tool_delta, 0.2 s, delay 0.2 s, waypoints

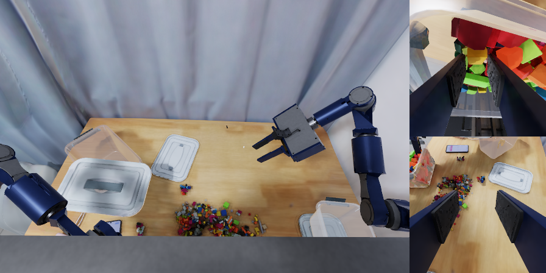R 188 536 360, -70 70 -10, -14 0 99, 45. L -154 722 -9, 15 92 -35, 92 -1 39, 25. Base. Camera 824, 1 78 62, 100 -1 0

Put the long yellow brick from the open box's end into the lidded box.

R500500500501500500501 L507499497500501499499 B500500500
